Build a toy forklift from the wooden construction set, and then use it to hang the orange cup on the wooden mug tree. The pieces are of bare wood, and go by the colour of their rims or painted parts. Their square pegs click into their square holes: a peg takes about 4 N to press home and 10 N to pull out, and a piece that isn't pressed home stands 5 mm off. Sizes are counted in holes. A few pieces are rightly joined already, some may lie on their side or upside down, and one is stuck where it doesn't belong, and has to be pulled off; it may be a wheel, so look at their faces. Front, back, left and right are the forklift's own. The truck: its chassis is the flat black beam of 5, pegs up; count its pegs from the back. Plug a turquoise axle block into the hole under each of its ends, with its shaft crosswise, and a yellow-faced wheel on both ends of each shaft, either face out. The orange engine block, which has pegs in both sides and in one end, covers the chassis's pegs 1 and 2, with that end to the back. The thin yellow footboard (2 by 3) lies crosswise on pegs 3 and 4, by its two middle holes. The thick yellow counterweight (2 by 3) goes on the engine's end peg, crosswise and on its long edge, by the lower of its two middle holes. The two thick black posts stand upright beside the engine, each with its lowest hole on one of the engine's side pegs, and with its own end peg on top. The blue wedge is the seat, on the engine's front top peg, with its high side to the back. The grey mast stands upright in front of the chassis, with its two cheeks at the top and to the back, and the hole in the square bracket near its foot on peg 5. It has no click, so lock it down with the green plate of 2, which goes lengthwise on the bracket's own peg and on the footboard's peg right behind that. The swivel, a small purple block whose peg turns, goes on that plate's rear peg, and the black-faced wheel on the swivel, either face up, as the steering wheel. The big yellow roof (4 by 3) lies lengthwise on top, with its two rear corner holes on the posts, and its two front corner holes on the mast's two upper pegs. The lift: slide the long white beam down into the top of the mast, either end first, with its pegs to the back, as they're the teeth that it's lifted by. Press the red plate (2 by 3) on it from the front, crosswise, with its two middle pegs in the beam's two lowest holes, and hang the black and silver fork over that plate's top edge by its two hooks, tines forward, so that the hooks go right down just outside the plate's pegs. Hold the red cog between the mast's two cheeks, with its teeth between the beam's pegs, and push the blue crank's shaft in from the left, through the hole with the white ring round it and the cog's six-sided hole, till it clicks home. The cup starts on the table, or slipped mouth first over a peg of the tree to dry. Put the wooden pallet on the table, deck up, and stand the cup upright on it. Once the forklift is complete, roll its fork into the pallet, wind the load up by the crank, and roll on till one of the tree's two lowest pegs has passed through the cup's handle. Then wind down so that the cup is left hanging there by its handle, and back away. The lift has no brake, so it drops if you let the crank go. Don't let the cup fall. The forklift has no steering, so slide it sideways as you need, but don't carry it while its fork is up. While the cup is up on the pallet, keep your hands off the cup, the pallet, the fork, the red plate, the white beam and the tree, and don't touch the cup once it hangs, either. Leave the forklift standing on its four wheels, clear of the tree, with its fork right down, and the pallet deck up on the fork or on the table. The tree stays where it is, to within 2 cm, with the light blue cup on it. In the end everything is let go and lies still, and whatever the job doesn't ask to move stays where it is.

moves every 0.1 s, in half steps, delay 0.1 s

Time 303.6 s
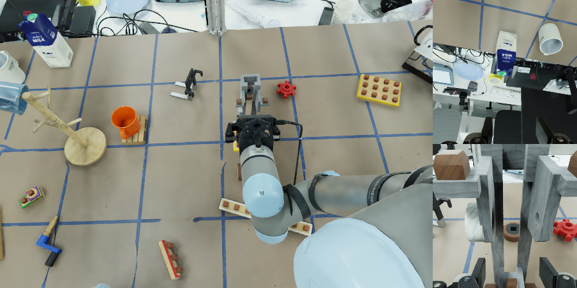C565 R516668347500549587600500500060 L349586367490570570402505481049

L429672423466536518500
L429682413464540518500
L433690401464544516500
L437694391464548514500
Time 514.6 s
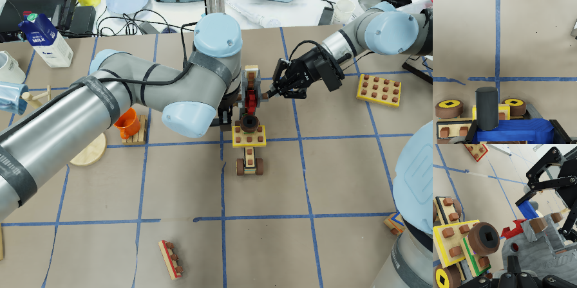C565 R525651352418548470443428540000 L499656342503599513497487599072

R492500498
R492500498
R490500498
R492500498500502500500
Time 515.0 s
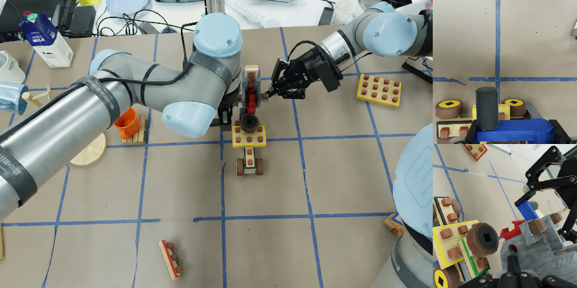C565 R524651351418549471443428540000 L499656342503599513497487599072

R494500498
R496500498
hold
hold
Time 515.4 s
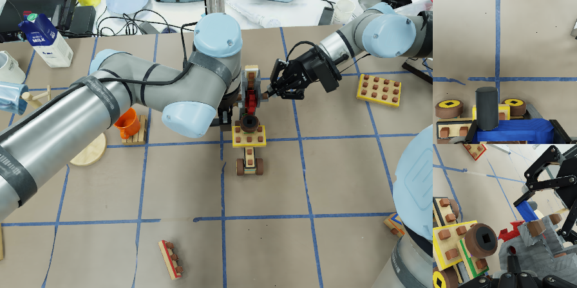C565 R523651351418549471443428541000 L499656342503599513497487599072

hold
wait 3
L494500502500504504490
L490500504500508506490
L488500506500510506490
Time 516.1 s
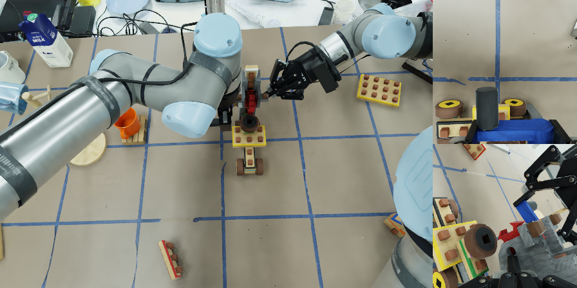C565 R523651351417549472443428541000 L499656343502599513497487599072

L494500504500508506490
L498502504500506504490
L502502502
L506502502
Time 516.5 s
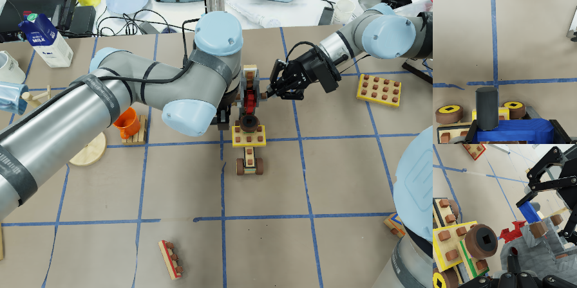C565 R523651351417549472444428541000 L498655343500599513501487599072

L508504500
L510504500
L510504500
L510504500
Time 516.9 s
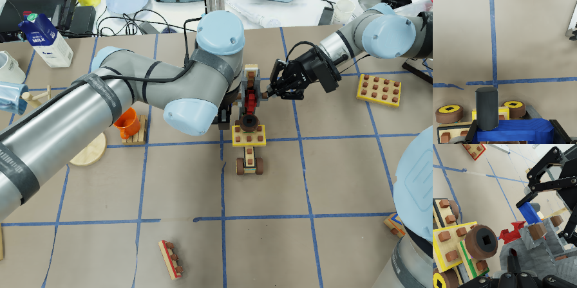C565 R523651351417549472443428541000 L498655343500599513502487599072

L510504500
L510504500
L510504498
L510504498
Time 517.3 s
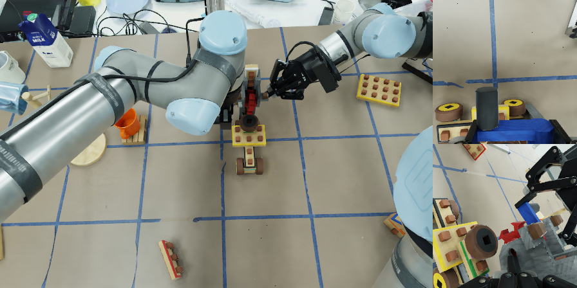C565 R523651351418549472443428541000 L499655343500599513502487599072

L512502498
L512502500
L510504500
L510504500
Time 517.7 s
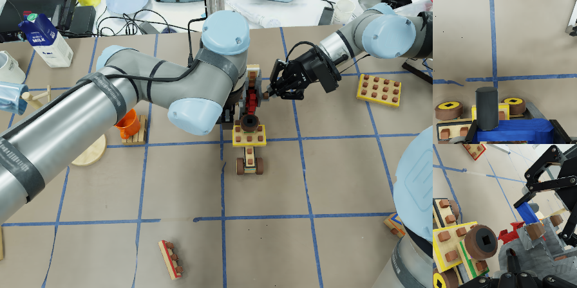C565 R523651351418549472443428541000 L500655343500599513502487599072

L508504500
L508504498
L508504498
L508504498
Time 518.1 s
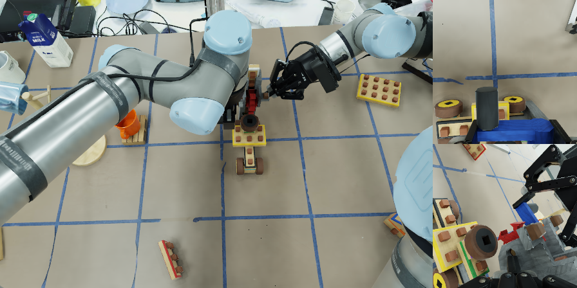C565 R523651351418549472443428541000 L501655343500599513502487599072

L508504498
L508504500
L508504500
L508504500
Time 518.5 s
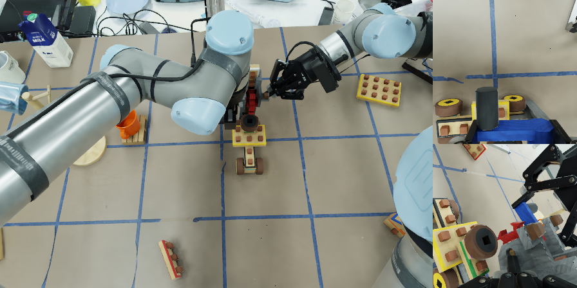C565 R523651351418549472443428541000 L502655343500599513502487599072

L508504500
L508504498
L508504498
L506502498
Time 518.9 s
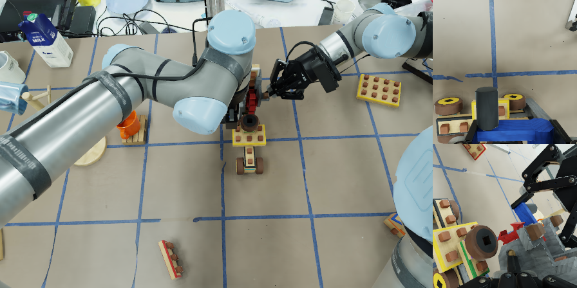C565 R523651351418549472443428541000 L502655344500599513501487599072

L506502498
L506504498
L506504498
L504504498
L504504498
L504504498
L504504498
L504504498500500498514
L504504498500500498512
L504504498500500498512
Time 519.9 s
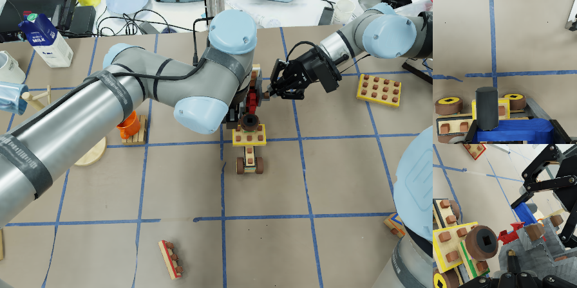C565 R523651351417549472443428541000 L503655344500599513501487599072

L504504498500500498512
L504504496498500498512
L500504496
L500502498
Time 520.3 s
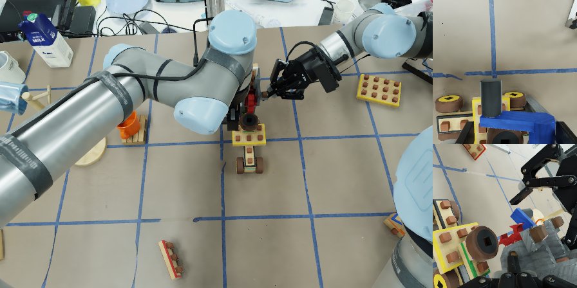C565 R523651351418549472443428541000 L503655344501599513501487599084

hold
hold
hold
hold
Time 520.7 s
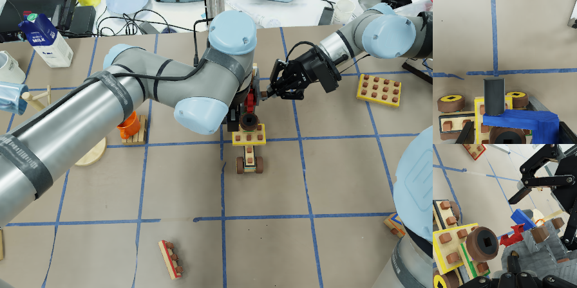C565 R523651351418549472443428541000 L503656343501599512501488599084

hold
L498466500502500502500
L494436496
L494436496
L496444496
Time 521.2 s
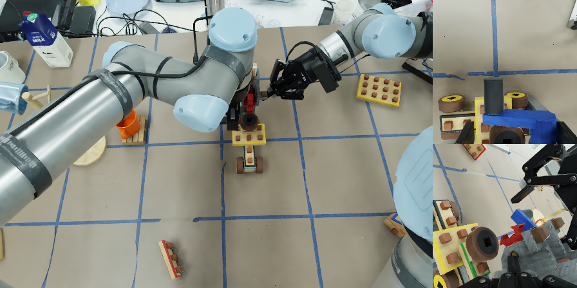C565 R523651351418549472443428541000 L503653343500599512501488599084

L498464496
L500480496
L500488498
L502492498
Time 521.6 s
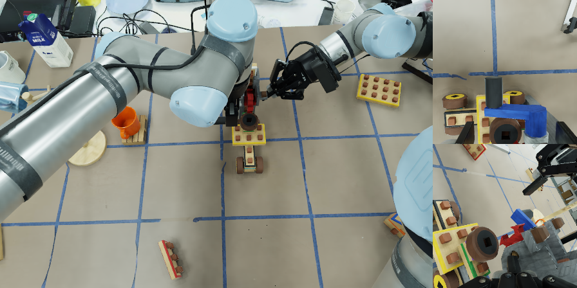C565 R523651351418549472443428541000 L502648343500599513501487599084

L502496498
hold
hold
hold
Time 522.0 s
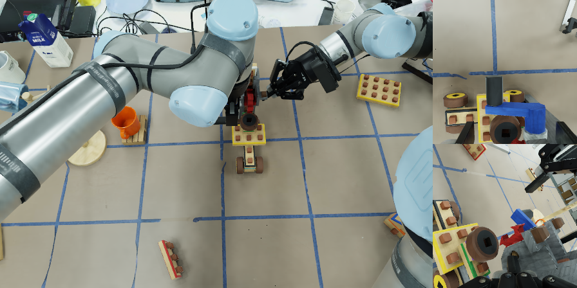C565 R523651351418549472443428541000 L502647343500599513501487599084

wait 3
L500504500
hold
R510496504
R522492506
R532488508
R540484510
R544482512
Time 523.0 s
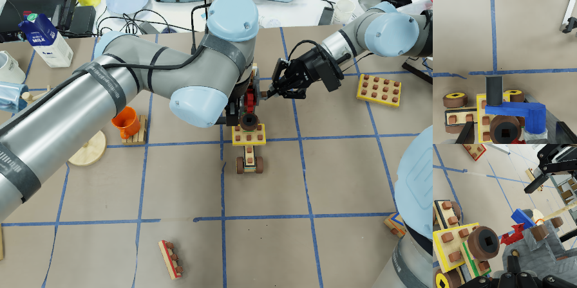C565 R525651351417549471444428541000 L503648343500599513501487599084

R546482512
R542482512
R560450517502500500540
R578416525502500500540
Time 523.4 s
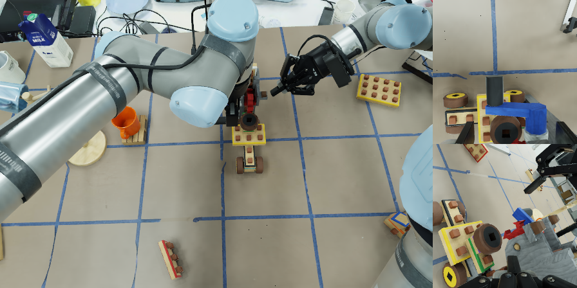C565 R530648353417549472444428541000 L503648343500599513501487599084

R596386531502500500540
R610364537502500500540
R586388529500500498540
R590384529500500500526
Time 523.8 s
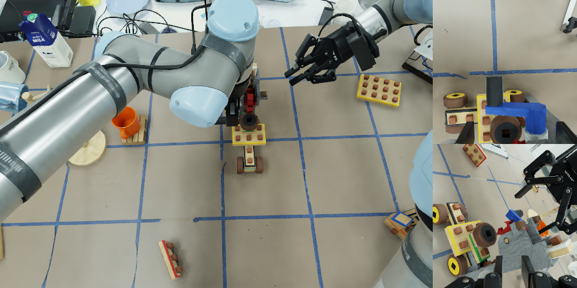C565 R541637356417549472444428541031 L503648343500599513501487599084

R592380529500500500511
R602368533500500500510
R610358537500500500506
R588388527
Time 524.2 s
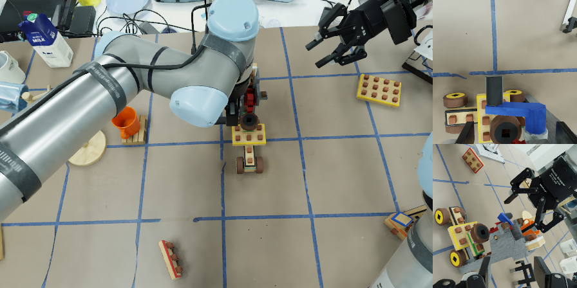C565 R552622360417549472444428541049 L503648343500599513501487599084

R560422517
R536456510
R518478504
R510490502
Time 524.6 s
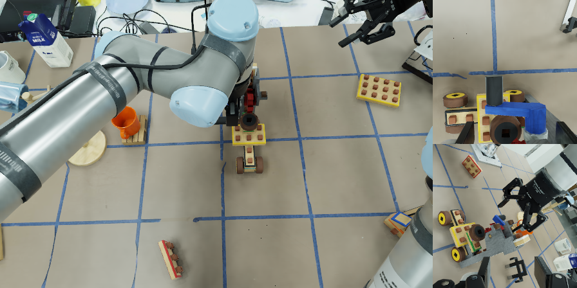C565 R560611363417549472444428541050 L503648343500599513501487599084

R504496500
hold
hold
hold
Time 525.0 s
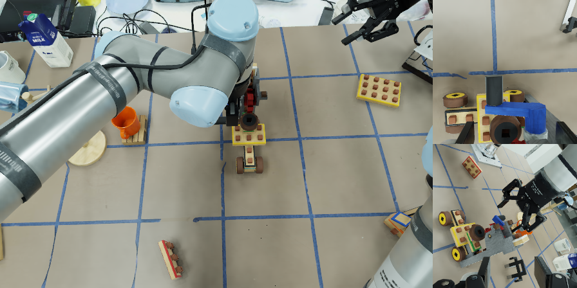C565 R561610363417549472444428541050 L503648343500599513501487599084

hold
R502500498502498500500
R508502494508496500500
R518502484518490500500
R530502474528484500500
R542502462540478498500
R554504451550472497500
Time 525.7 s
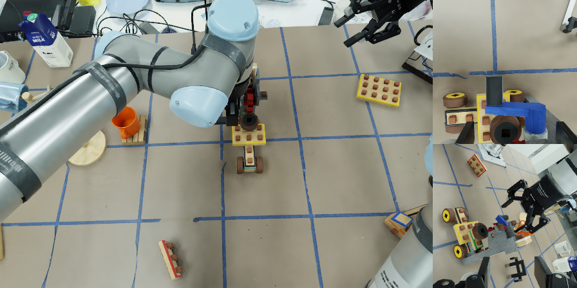C565 R563611362418551472442426534050 L503648343500599513501487599084

R561508441560466495500
R569510431568460495500
R575514423572454493500
R579518415576450493500
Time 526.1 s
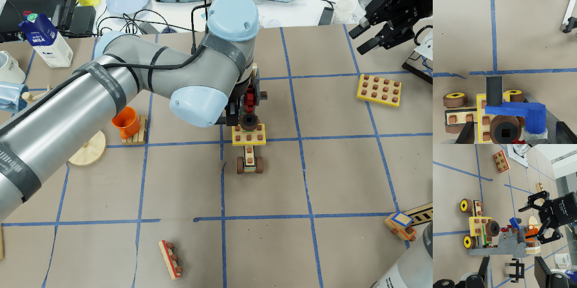C565 R570612355423558474438422508050 L503648343500599513501487599084

R581524409576446491500
R581528405576444489500
R579530403574442487500
R577532403570440485500
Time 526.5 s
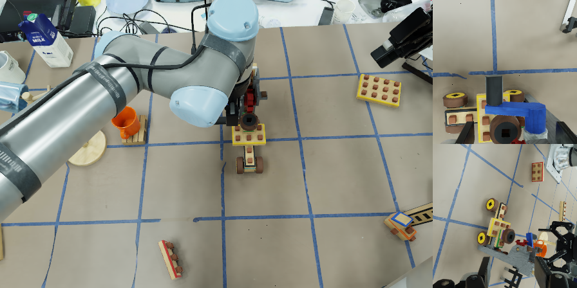C565 R580615345430568478438427470050 L503648343500599513501487599084

R571534405566440485500
R567534409560442485500
R559534415554446485500
R551532423546450486500
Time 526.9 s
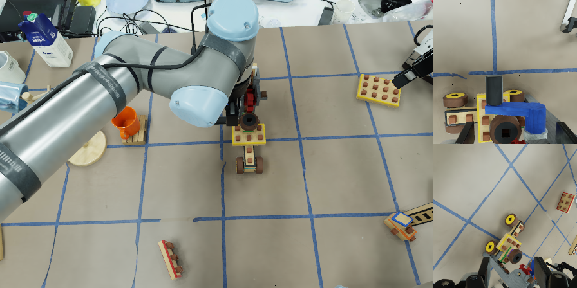C565 R589619333439578483446444437050 L503648343500599513501487599084

R543528434540458488500
R533524448530466488500
R524516462522474492500
R516510476514484494500
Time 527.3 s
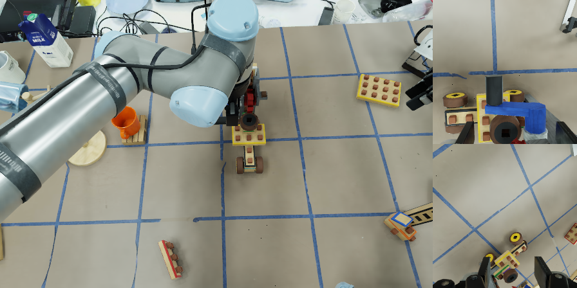C565 R595623325447583486457459420050 L503648343500599513501487599084

R508504486508490496500
R504502492504496498500
R502500496
hold
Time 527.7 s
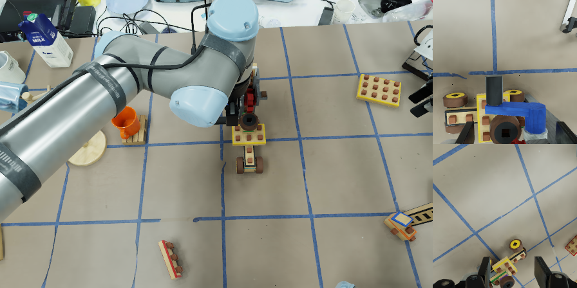C565 R596624323449585487460463416050 L503648343500599513501487599084

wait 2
R502500496502498500500
R506506490506492498500
R514512476512484494500
R524520462520474490500
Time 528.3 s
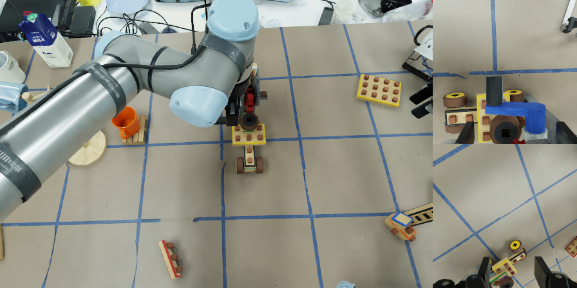C565 R596624322450585487461465415050 L503648343500599513501487599084

R533530446526464486500
R541540432532452482500
R549548417536444478500
R553556405538434476500
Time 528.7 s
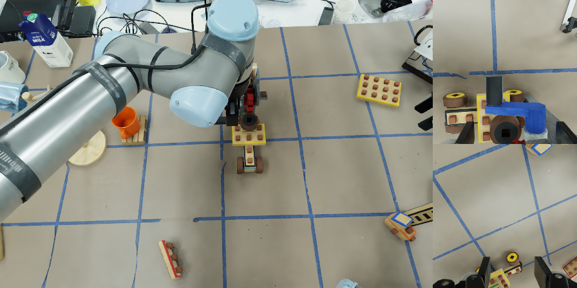C565 R600627316456589490472476407050 L503648343500599513501487599084

R555562395538428472500
R557568389538424470500
R555572385534422466500
R553574385530420466500
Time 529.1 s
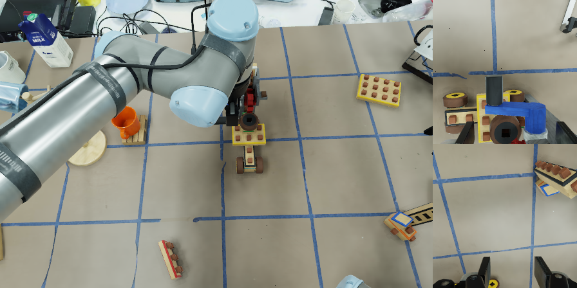C565 R607634304469595494499493400050 L503648343500599513501487599084

R549574387526422464500
R545572392520424466500
R541568398516430466500
R535564408510436470500
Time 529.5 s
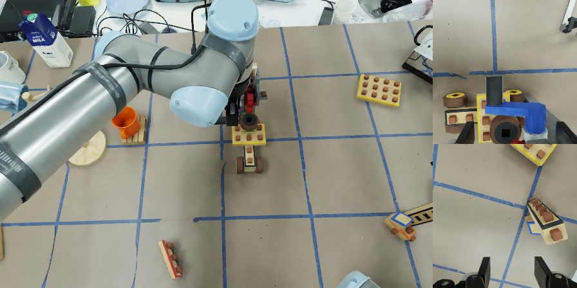C565 R613643290485599498531503405050 L503648343500599513501487599084

R529556420506444472500
R523546436504456478500
R516534454502468484500
R510522470500480490500
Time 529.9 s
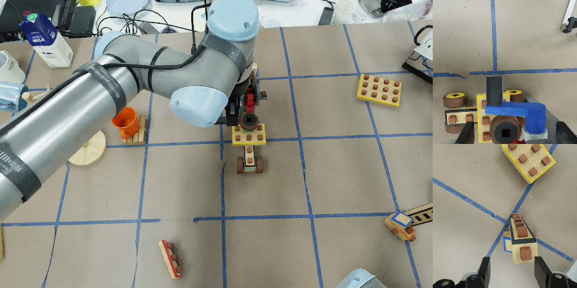C565 R616650280497600499553501415050 L503648343500599513501487599084

R506512484500488494500
R502506492500494498500
R502502496
hold
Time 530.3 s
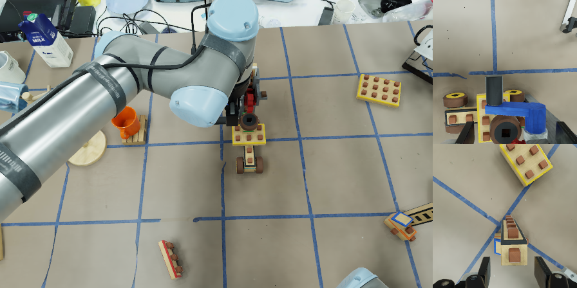C565 R617652278500600499558499419050 L503648343500599513501487599084

hold
hold
hold
hold
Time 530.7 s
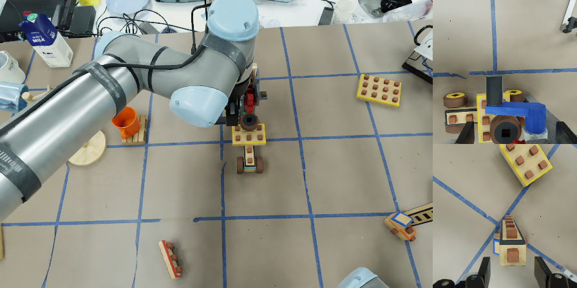C565 R618652277500600499559499419050 L503648343500599513501487599084

R500508500
R500516500
R500524500
R502528498
R502530498500500502500
R502528498
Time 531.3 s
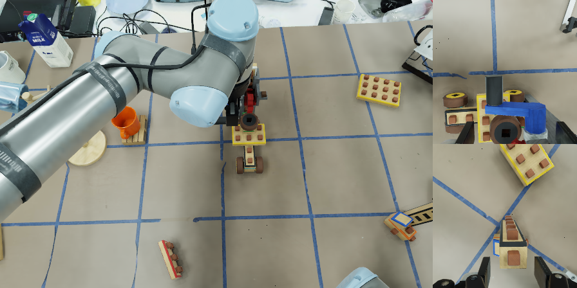C565 R618654277500600499559499419050 L503648343500599513501487599084

R502524498
R500522498
R500520500
R500520500
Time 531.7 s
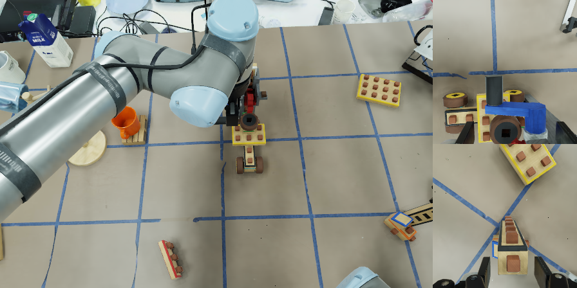C565 R618657277499600499559500419050 L503648343500599513501487599084

R500518500
R500518500
R500516500
R500514500
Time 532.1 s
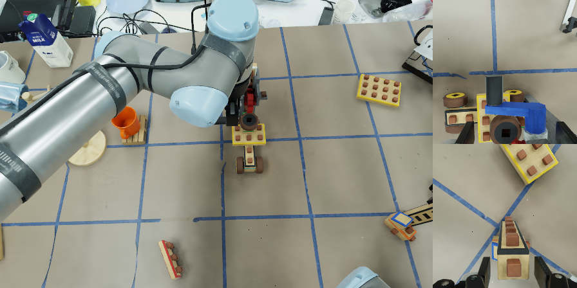C565 R618659277499600499559500419050 L503648343500599513501487599084

R500514500
R500512500
R500510500
R500510500
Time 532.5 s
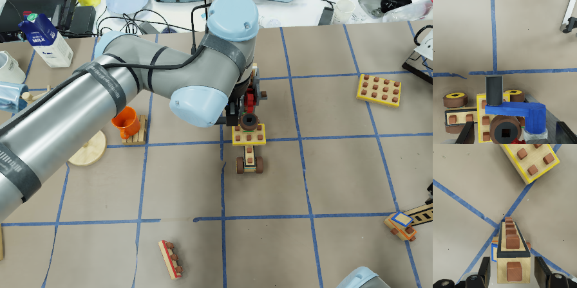C565 R618661277499600499559500419050 L503648343500599513501487599084

R500510500
R500510500
R500510500
R500510500
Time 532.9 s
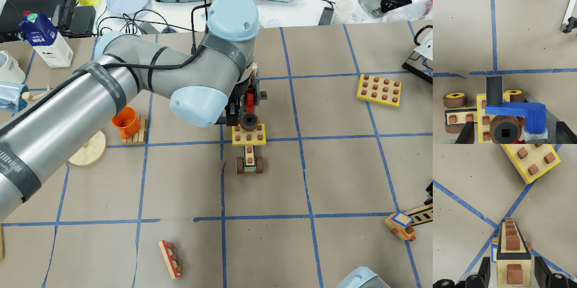C565 R618662277499600499559500419050 L503648343500599513501487599084

R500510500
R500508500
R500508500
R500508500
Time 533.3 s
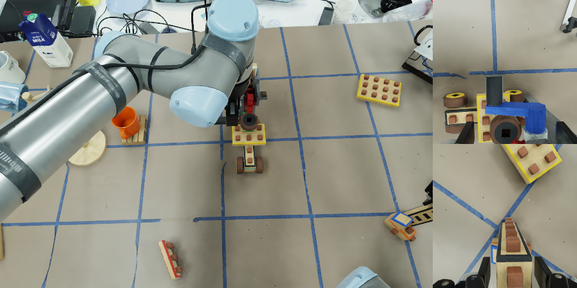C565 R618663277499600499559500419050 L503648343500599513501487599084

R500506500
R500504500
hold
hold
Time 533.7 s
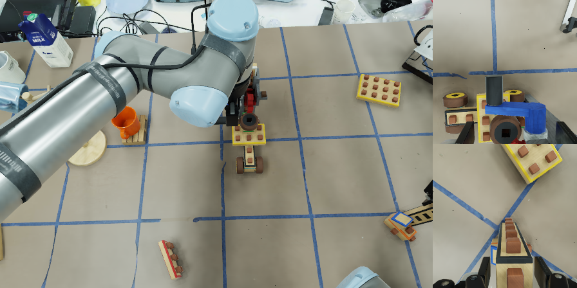C565 R618664277499600499559500419050 L503648343500599513501487599084

hold
R500502500500498500460
R500500500500498500460
R500500500500498500460
hold
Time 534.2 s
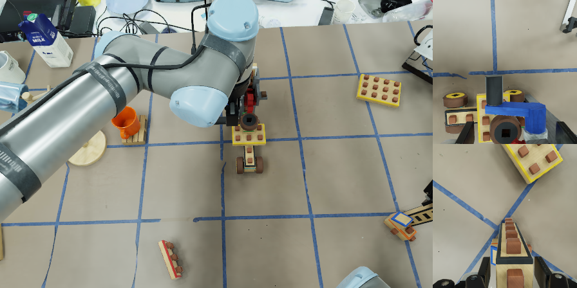C565 R618664277499600499559500419046 L503648343500599513501487599084

R500500500500500500460
R500500500500500500468
R500500500500500500468
R500500500500500500468
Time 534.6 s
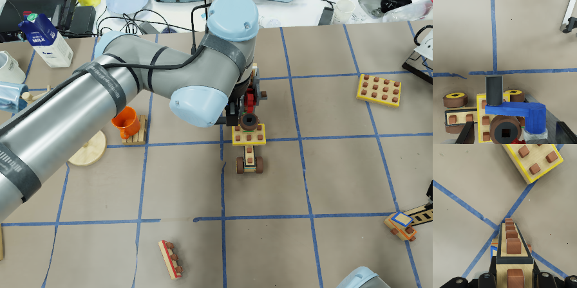C565 R618664277499600499559500420032 L503648343500599513501487599084

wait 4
R500464500
R500428500500502500490
R500428500
R500442500
R500464500
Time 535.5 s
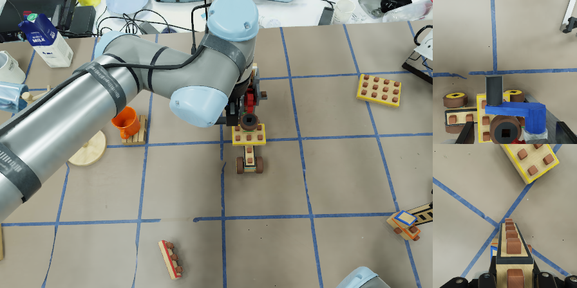C565 R618658277499600499559500419032 L503648343500599513501487599084

R500480500
R500488500
R502494500
R502496500
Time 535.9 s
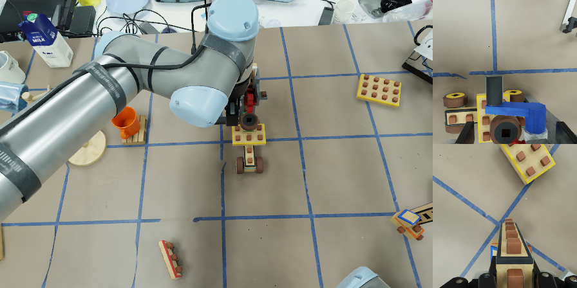C565 R617655277499600499559500419032 L503648343500599513501487599084

hold
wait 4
L492498498
L472496496502506496500
L444490491504514490500
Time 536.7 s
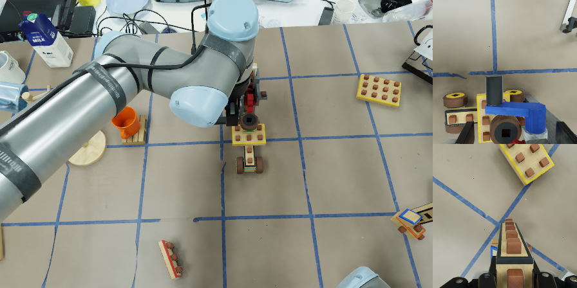C565 R618655277499600499559500419032 L502648343500599513501487599084

L410486481508522484500
L384482469512530480500
L364482455518536478500
L353486441522542478500
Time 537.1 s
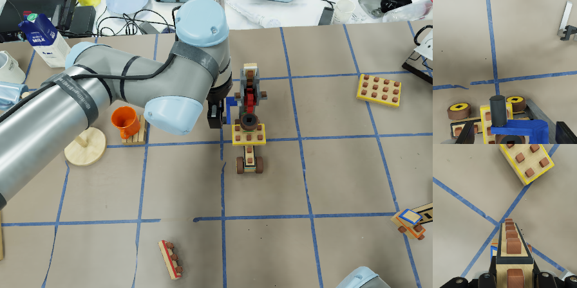C565 R618655277499600499559500419032 L493646341506599515509484598084

L353490429528544478500
L363494421530544480500
L379498419532540484500
L403502425530534488500
